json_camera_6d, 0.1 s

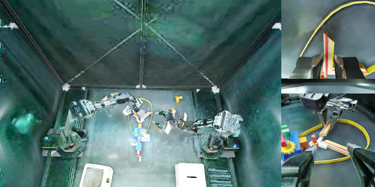R 102 169 1174, -89 -19 42, 37 -83 41, 51. L -45 146 1258, 13 61 78, 74 -58 33, 17. Camera 1231, 2 -44 -90
{"right": {"position": [0.102, 0.169, 1.174], "rotation": [-0.270, -0.524, -0.808, 0.374, -0.830, 0.413], "gripper": 0.051}, "left": {"position": [-0.045, 0.146, 1.258], "rotation": [-0.655, -0.536, 0.533, 0.744, -0.580, 0.331], "gripper": 0.017}}

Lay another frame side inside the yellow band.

{"right": {"position": [0.110, 0.173, 1.185], "rotation": [-0.294, -0.534, -0.792, 0.390, -0.824, 0.411], "gripper": 0.052}, "left": {"position": [-0.042, 0.141, 1.257], "rotation": [-0.656, -0.531, 0.537, 0.740, -0.593, 0.317], "gripper": 0.000}}
